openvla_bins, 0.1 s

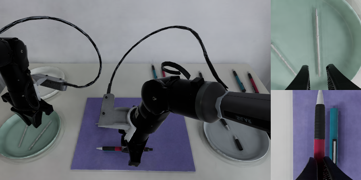R -20 143 491, -30 66 68, 2 -71 70, 10. L -285 90 549, -5 81 59, 94 23 -24, 20. Camera 512, -1 -71 -70

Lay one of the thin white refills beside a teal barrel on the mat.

129 128 128 128 128 128 0 128 129 129 127 128 128 54
